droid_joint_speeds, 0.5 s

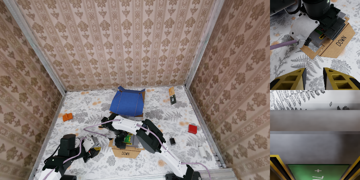R joints 55 139 115 -78 7 -25, 255 20 22, -4 -25 -97, 99 -17 0, 82. L joints -9 39 21 -31 36 35, 184 177 121, 42 -67 -61, -85 -53 0, 25. Camera -89 -35 896, 67 -4 -74, -7 -100 -1

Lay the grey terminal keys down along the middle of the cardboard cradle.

[0.00, 0.00, 0.00, 0.00, 0.00, 0.01, 0.00, 0.00, 0.00, 0.00, 0.00, 0.00, 0.00, 0.72]
